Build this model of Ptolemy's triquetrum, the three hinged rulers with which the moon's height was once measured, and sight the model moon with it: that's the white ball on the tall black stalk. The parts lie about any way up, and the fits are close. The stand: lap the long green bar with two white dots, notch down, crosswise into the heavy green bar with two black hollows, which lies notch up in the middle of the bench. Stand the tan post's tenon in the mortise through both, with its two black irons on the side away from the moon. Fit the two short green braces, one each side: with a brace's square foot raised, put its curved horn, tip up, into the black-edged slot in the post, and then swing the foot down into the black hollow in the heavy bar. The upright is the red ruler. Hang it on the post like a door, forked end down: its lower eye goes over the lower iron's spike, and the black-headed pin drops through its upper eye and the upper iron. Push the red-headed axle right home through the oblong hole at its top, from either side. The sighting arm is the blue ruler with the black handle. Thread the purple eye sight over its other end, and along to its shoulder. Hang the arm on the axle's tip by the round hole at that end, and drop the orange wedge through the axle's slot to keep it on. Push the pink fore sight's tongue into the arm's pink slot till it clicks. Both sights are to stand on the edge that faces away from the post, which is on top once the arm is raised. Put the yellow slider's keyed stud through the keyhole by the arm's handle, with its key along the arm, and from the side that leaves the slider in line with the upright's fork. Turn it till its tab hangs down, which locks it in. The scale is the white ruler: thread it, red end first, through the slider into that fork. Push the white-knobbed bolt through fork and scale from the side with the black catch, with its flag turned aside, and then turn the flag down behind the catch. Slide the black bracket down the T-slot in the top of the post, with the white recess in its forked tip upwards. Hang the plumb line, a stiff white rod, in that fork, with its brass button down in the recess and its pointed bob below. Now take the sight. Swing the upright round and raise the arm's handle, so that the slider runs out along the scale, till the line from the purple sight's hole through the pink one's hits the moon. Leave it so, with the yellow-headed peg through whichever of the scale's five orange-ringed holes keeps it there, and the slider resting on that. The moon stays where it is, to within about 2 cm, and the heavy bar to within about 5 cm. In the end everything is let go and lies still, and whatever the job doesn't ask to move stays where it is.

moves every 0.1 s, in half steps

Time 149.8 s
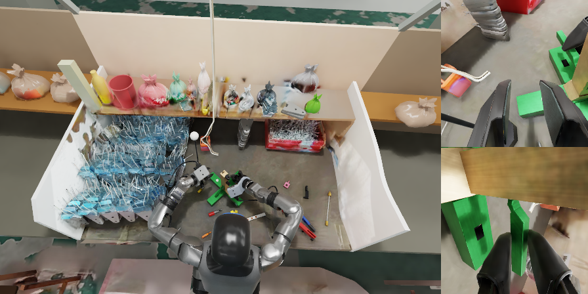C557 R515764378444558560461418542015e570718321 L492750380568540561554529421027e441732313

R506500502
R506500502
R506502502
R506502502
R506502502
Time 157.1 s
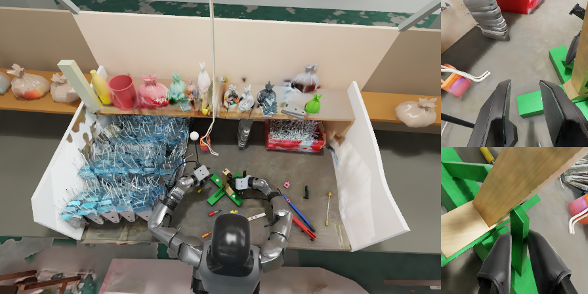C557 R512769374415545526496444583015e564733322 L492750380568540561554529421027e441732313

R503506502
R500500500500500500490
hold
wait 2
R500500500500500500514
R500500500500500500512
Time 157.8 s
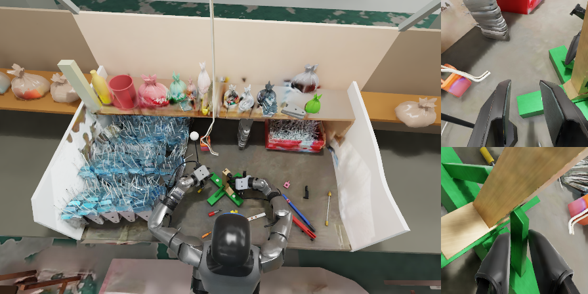C557 R512769374414545526496444583021e564733322 L492750380568540561554529421027e441732313

R500502500500500500509
hold
R503502502
R503504502
R513498499
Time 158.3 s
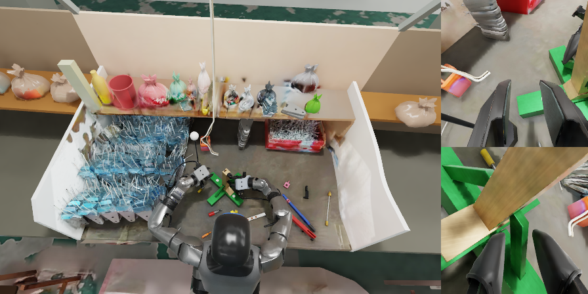C557 R512769374414544526496444582025e564733321 L492750380568540561554529421027e441732313

R523494498
R543482490
R557472483497502501500
R583470480490514501500
R594470478484522502500
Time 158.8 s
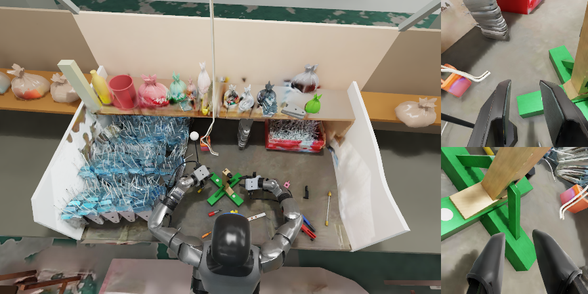C557 R526763372416546530500445584025e574728317 L492750380568540561554529421027e441732313

R608484485473538504500
R613496488465548506500
R613506496461556505500
R612512497459560504500e535486451
R607518494459562504500e527488456
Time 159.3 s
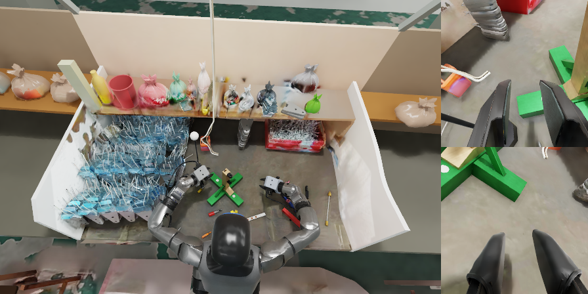C557 R552763370431554547534467588025e585722305 L492750380568540561554529421027e441732313

R608510497463564505500
R605502497466564504500
R606510491465566506500
R606510484468566505500
R605510479471568505500
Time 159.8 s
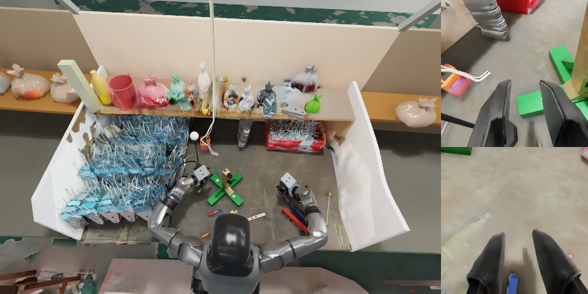C557 R575764369456566561574488567025e589717298 L492750380568540561554529421027e441732313

R603510475472568503500
R601512471473570504500
R600512465476570503500
R600510461476572503500
R590508461480568501500
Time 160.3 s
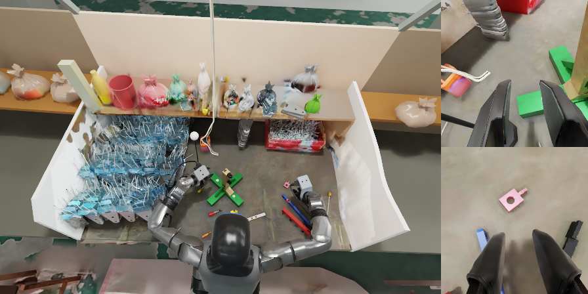C557 R595766363486576563597498523025e590714295 L492750380568540561554529421027e441732313

R581508460482562502500e503504488
R570506463487554501500e503506488
R561500469490548501500
R546494478493538500500
R544500474493534500500
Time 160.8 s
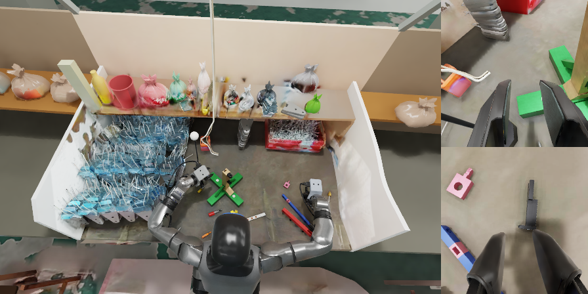C557 R608768357507581558599500488025e590715293 L492750380568540561554529421027e441732313

R530500479496524499500
R521500483496516499500
R518502483495510497500
R514502486497506498500
R512500489
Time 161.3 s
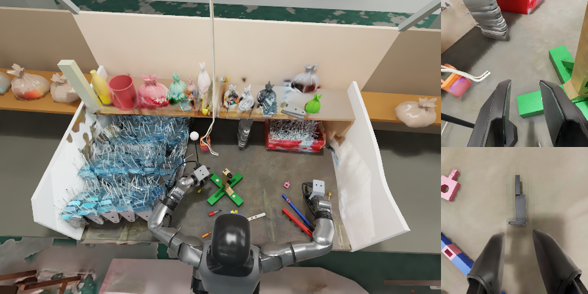C557 R610767356512582556598500480025e590714293 L492750380568540561554529421027e441732313

R509502489
R509502489
R509502489
R509502489
R511502491
R509502489
R511502491
R509502489
R509502489
R509502489
R511502491
R511502491
R511502491
R511502491
R509502489
R509502489
R509502489
R508502491
R509502489
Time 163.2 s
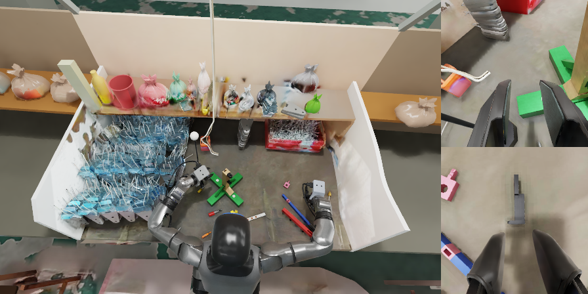C557 R610767356512582556598500480025e591714293 L492750380568540561554529421027e441732313

R507502493
R507502493
R507502493
R507502493
R508508498
R511516502
R516534513496504499500
R519548518494504498500
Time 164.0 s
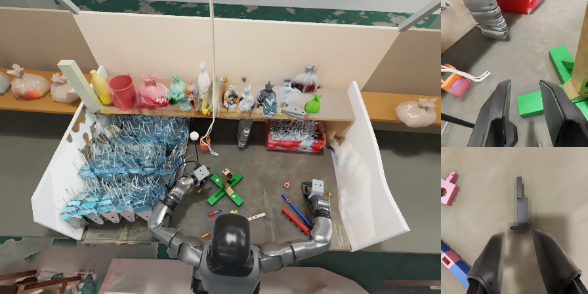C557 R610771358510582556598501480025e590717296 L492750380568540561554529421027e441732313

R524554518495506497500
R529548517496506495500
R527536513498506496500
R527530506496504495500
R524518499497504493500
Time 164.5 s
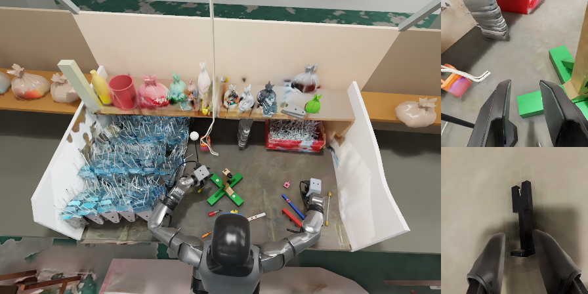C557 R612780364511582556598502478025e586724305 L492750380568540561554529421027e441732313

R517516497496502495500
R513508494496502495474
R511506491495500497475
R511502491495500497487
R508502491495500497487
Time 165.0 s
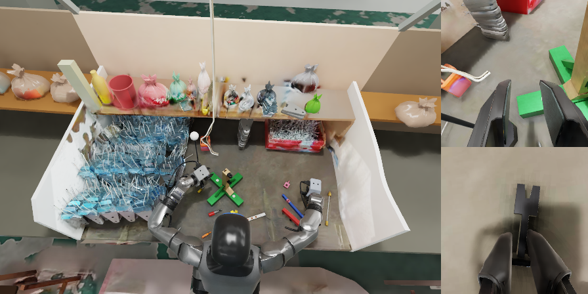C557 R613781364512583555597501478014e585725306 L492750380568540561554529421027e441732313

R508502491496502495487
R508502491
R507502493
R507502493
R507502493
R507502493
R507502493
R507502493
R504502493
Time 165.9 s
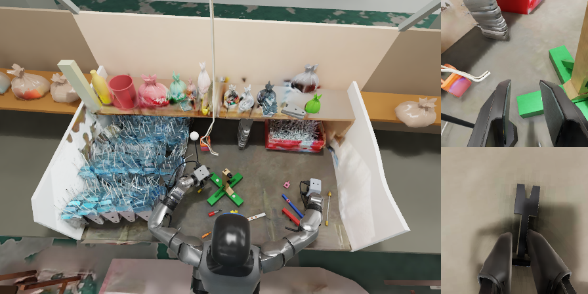C557 R613781364513583555597500478014e585725306 L492750380568540561554529421027e441732313

R504502493
R504502493
R506502494
R504502493
R506502494
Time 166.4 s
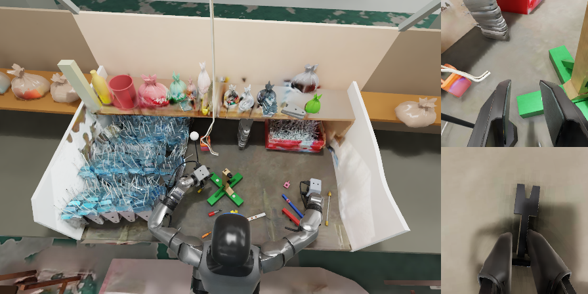C557 R613781364513583555597499478014e585725306 L492750380568540561554529421027e441732313

R504502493
R504502493
R504502493
R504502493
R506502494
R506502494
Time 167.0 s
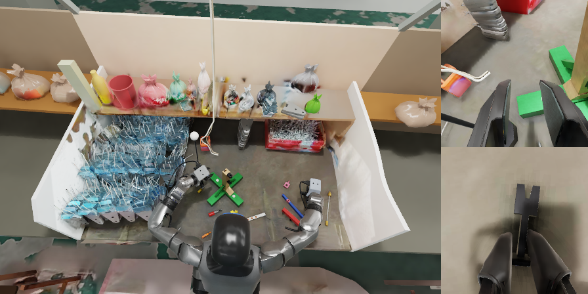C557 R613781364513583555598499478014e585725306 L492750380568540561554529421027e441732313

R507502493
R504502493
R504502493
R504502493
R504502493
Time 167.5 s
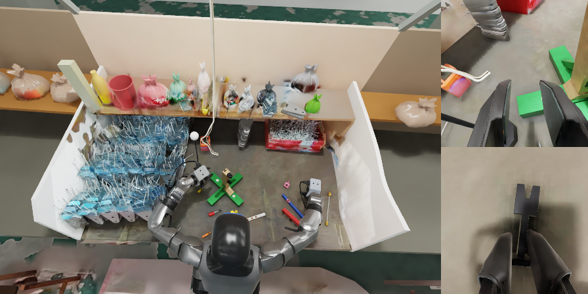C557 R613781364513583555597499478014e585725306 L492750380568540561554529421027e441732313

R504502493
R506492494
R506480494
R504460493498498499490
R498450492497496501490
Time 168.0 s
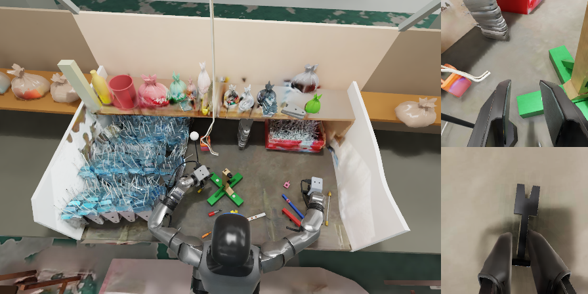C557 R614776364513582555597500478014e586722305 L492750380568540561554529421027e441732313

R480454494496480499490
R461464493493466500490
R443480491491448499490
R431490492493438500490
R421498493493432500490
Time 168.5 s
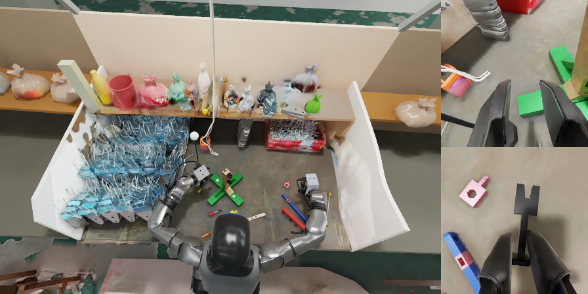C557 R602769364493584555599502510014e587717302 L492750380568540561554529421027e441732313

R418500494496430499490
R416502490496428499490
R418502486497426498490
R416502483498426499490
R416500478498428499490
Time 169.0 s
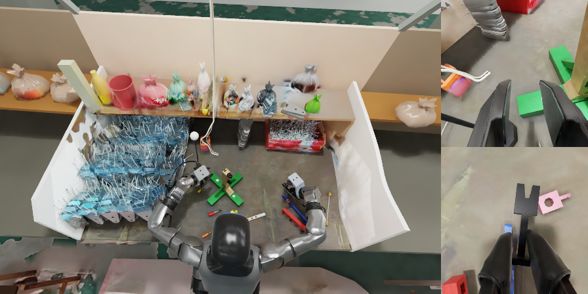C557 R583769361465584541579504561014e588716301 L492750380568540561554529421027e441732313

R414498474501428498490
R414498474503426499490e500514500
R413498471503426499490e499516504
R414492474507428500490
R414488477510428499490
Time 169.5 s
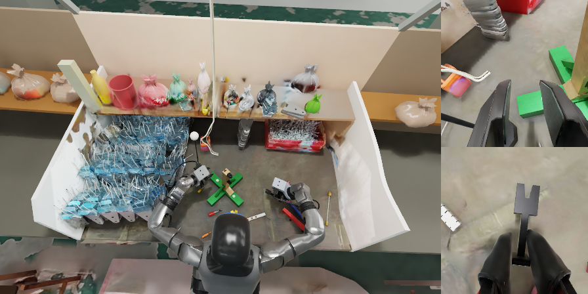C557 R564769355448584517536503593014e587718303 L492750380568540561554529421027e441732313

R415496473507430500490
R426504475506438499490
R437514475504444501490
R452530478503456499490
R462540485503464499490
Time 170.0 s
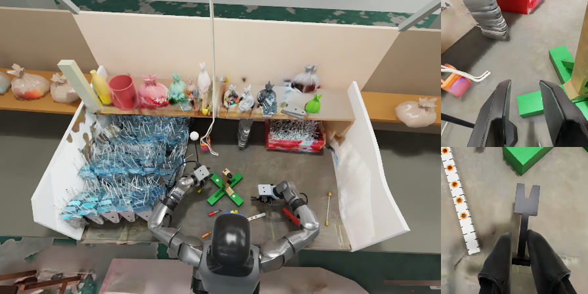C557 R548772349444583496493499600014e584721307 L492750380568540561554529421027e441732313

R484550492501482498490
R495550497501492498490
R503538499
R502526501
R502514501
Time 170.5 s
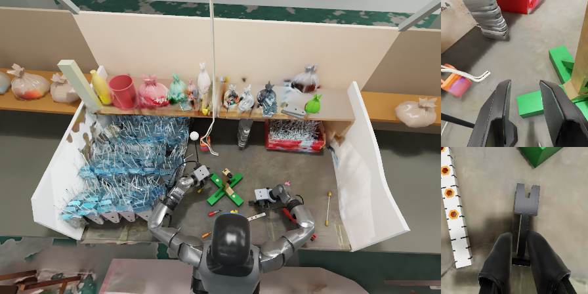C557 R547780348445583493487499599014e583726309 L492750380568540561554529421027e441732313

R500506500
hold
hold
R500502500500500500522
R500502500500500500522
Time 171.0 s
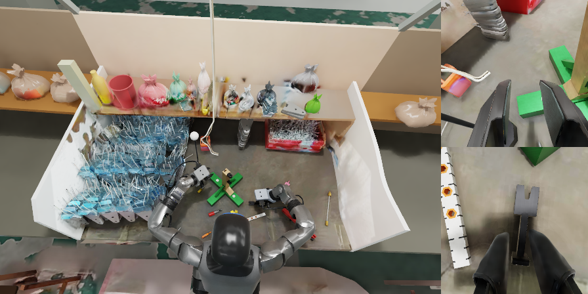C557 R547781349445583493487499599025e582726309 L492750380568540561554529421027e441732313

R500502500500500500516
hold
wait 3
R503494499
R510488499
R519472500
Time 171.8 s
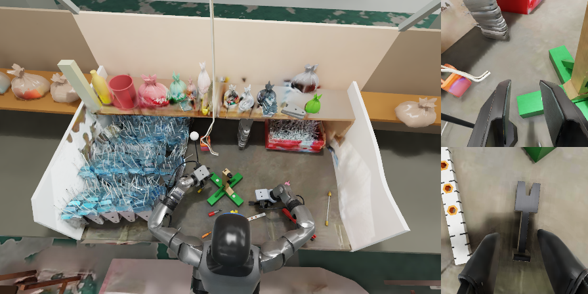C557 R549781348446584493487500599034e583726309 L492750380568540561554529421027e441732313

R527456503
R524452507502502501500
R521458504
R514468504
R509476504
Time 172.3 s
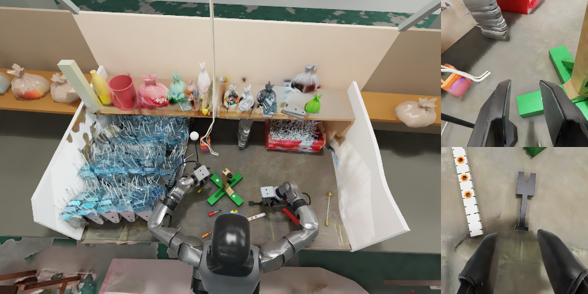C557 R554774348446584493487500599034e584722307 L492750380568540561554529421027e441732313

R502484504
R499488504
R499490504
R499490504
R499490504
R499492504
R499492504
R499492504
R498492503
R498492503
R498492503
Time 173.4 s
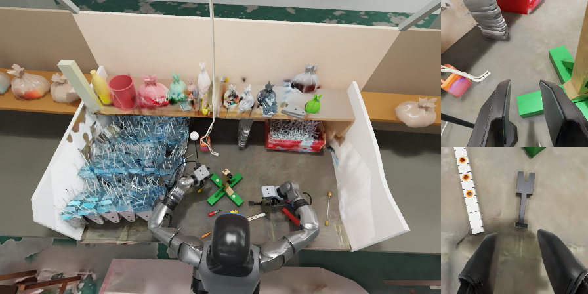C557 R554773348446584493487500599034e585722307 L492750380568540561554529421027e441732313

R498494503
R498494503
R502494504502502504491
R508494503501504506491
R521492502501510513495
R532490502500514519500
R535486502500516522500
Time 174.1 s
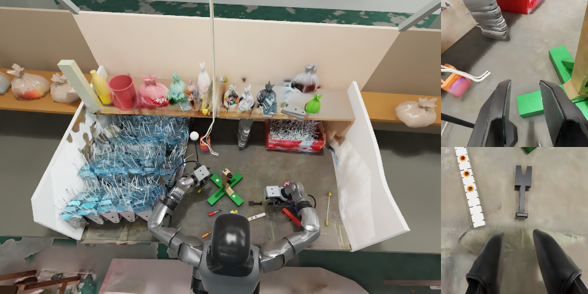C557 R558772348440580497493499600026e585723305 L492750380568540561554529421027e441732313

R534484503502516523500
R528486502501512517500
R524488504500510514500
R515490503501506510500
R509494501500506507500
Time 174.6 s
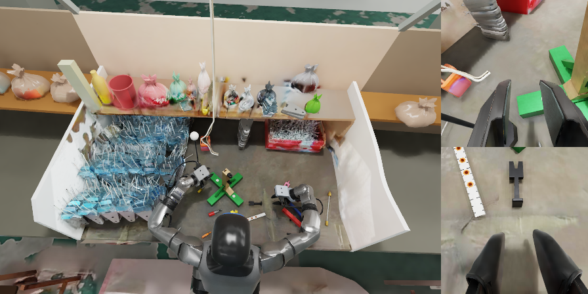C557 R563770349431573501501499600026e586725304 L492750380568540561554529421027e441732313

R503496499
hold
hold
hold
hold
hold
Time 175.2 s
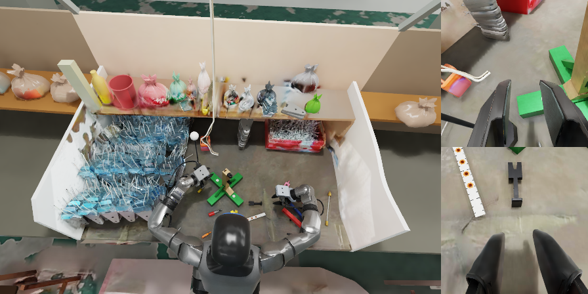C557 R564769349431572502502499600026e586725304 L492750380568540561554529421027e441732313

hold
hold
R493508500
R483516501500498500500
R467532502
R457546500500496500500
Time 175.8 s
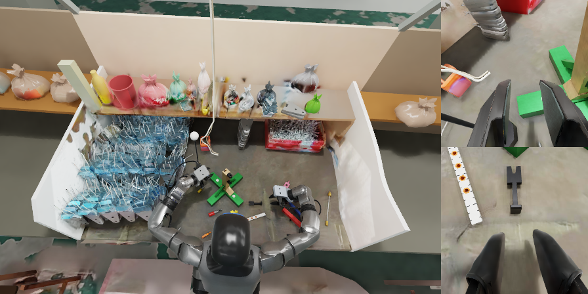C557 R560772349430571502502499600026e586726305 L492750380568540561554529421027e441732313

R453552498
R455548499
R468536498
R478526497
R489516498498498499474
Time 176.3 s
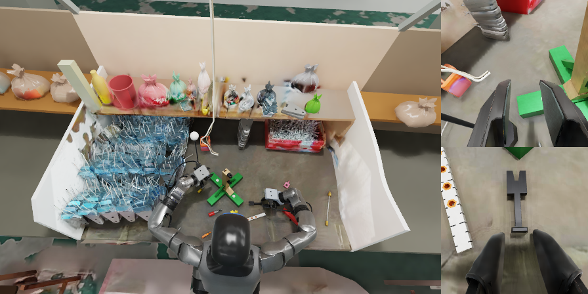C557 R552780349429571502501499600020e584729306 L492750380568540561554529421027e441732313

R494510498498498499474
R499506497498498499488
R499506497498500499488
R501506498498500499488
R501506498
R501506498
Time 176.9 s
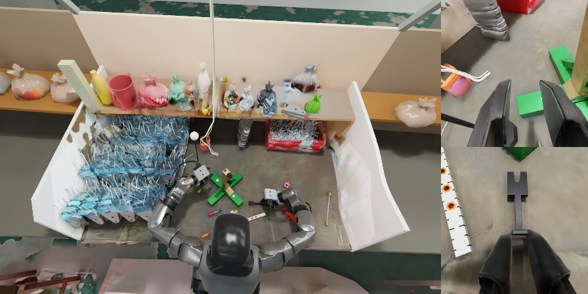C557 R552780349429570502501499600013e584730306 L492750380568540561554529421027e441732313

R501506498
R501506498
R499506497
R499506497
R499506497
R501506498
R501494498 L492496502497498501500
R501484498 L484490506496498502500
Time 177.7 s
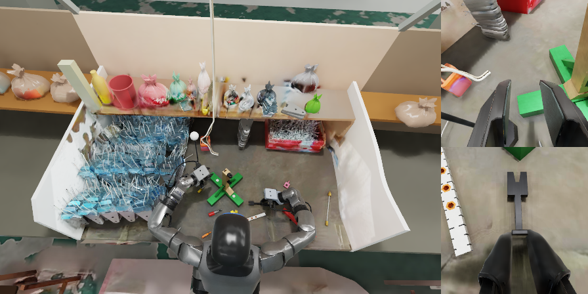C557 R552780349429571502502499600013e584729306 L491750380568541561554529421027e441731313

R499454502504498498490 L463474512490494508500
R493428507510494499490 L448460516485492512500
R482410517532490499490 L452454511480494513500
R473408526550486500490 L463456505478496512500
R469414532564482497490 L492466497478500512500
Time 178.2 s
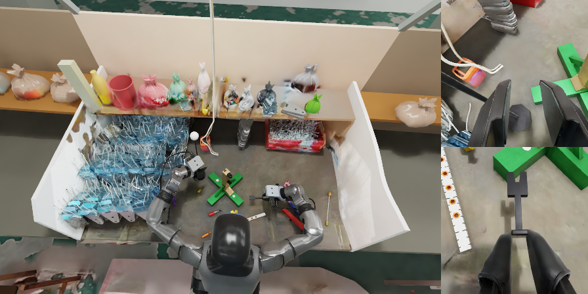C557 R551765352431572513498480598013e587721302 L484738382563551558553525419027e442722316

R464420536572478497490 L514470497481504511500
R462424535575478495490 L544470484479510510500
R464426533578480494490 L565466471477514509500
R465426532577480493490e507498483 L589464460473524511500
R464426529577482493490e505504484 L602464457470530513500
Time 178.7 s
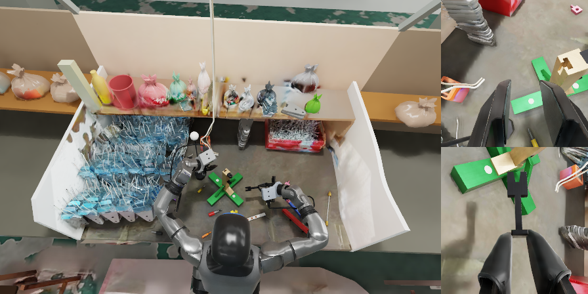C557 R545752360431561540484434573013e589718298 L500726377568562540538517409027e451713324

R465424527578484494490 L600480461470534516500
R465418525581484494490 L591496467472532520500
R469426518577486493490 L575506473477530521500
R471434515569488493490 L566506476482526519500
R475442510561490495490 L545508482486518514500
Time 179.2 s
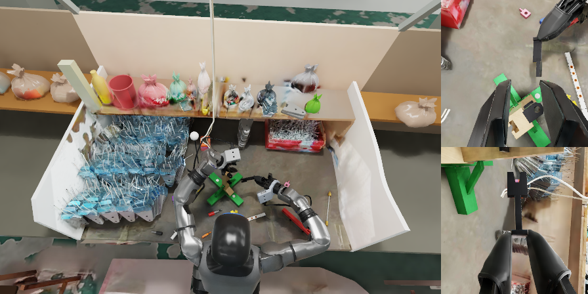C557 R540739364429539559476408531013e590718295 L520723369567573512513504401027e469704330

R478446507554492495490 L536506485490514512500
R482456505544494495490 L520504492494508508500
R486462503537496495490 L512502496497504508500
R491472503526498498490 L504500501
R493478500517498499490
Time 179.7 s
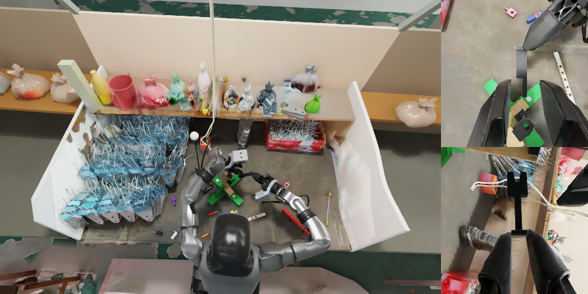C557 R536731366428522566472404502013e590718295 L526724366564577502505499400027e477702331

R496484499512498501490
R494490498507498500490
R496490499
R497492498
R497492498
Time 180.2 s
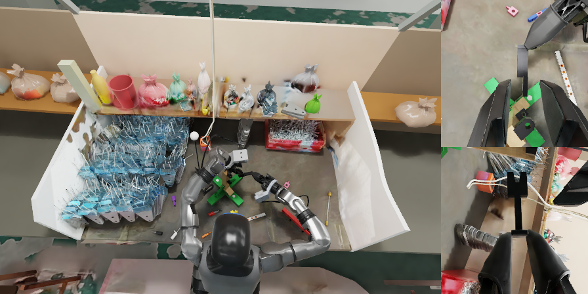C557 R536731366428520566472404499013e590718295 L526724366563577503505499400027e477702331

R497490498
R497490498
R497490498
R497490498 L506508499
R498492499 L512516501
R498490499 L522530500497500498500
R498494499 L532542499495502497500
R498494499 L533542500
